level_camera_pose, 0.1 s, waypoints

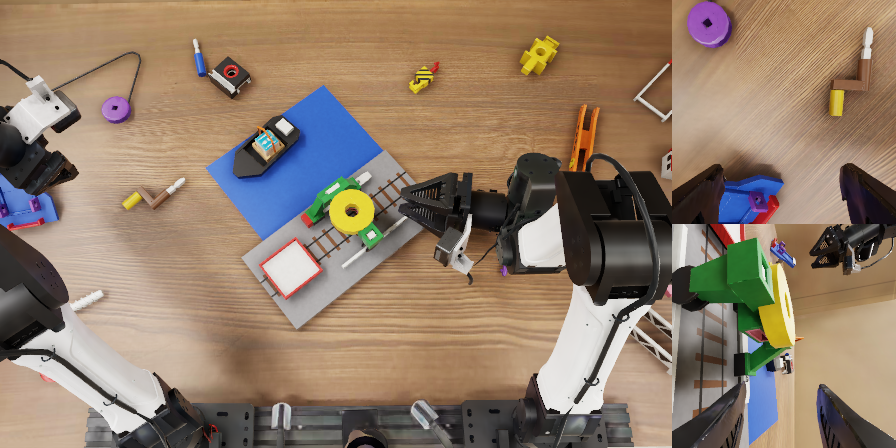R 101 812 299, -98 8 17, -4 -97 23, 40. L -422 750 347, 21 95 25, 73 2 -69, 63. Camera 890, -1 95 31, 100 1 0
R525703325402508517496403523040 L394688337521595525573502431063

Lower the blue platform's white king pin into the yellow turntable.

R525703325402508517496403523041 L381689333522594527579499439063
